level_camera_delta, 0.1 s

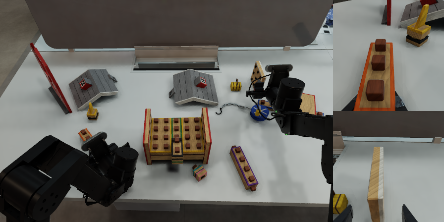R 333 612 638, 0 26 96, 100 0 0, 47. L -255 681 417, -62 26 74, 77 0 64, 31. Camera 701, -3 77 64, 100 3 0

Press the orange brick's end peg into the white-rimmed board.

R499501519501500500499 L500500500500500500469
